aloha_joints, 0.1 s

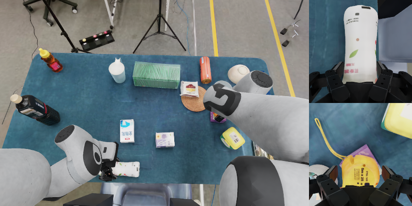R joints 7 22 -20 -131 15 151 55, 515 -378 61, 0 0 -100, -82 57 0, 83. L joints 6 4 -28 -167 -55 151 70, 226 110 27, -28 -34 -90, -95 -4 31, 63. Camera 230 -57 839, 37 1 -93, 6 -100 1
[0.109, 0.075, -0.490, -2.915, -0.953, 2.644, 1.229, 0.74, 0.130, 0.384, -0.355, -2.288, 0.269, 2.637, 0.965, 0.98]

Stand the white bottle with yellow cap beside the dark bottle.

[0.100, -0.019, -0.489, -2.925, -0.926, 2.566, 1.176, 0.27, 0.138, 0.362, -0.363, -2.299, 0.258, 2.622, 0.975, 1.00]
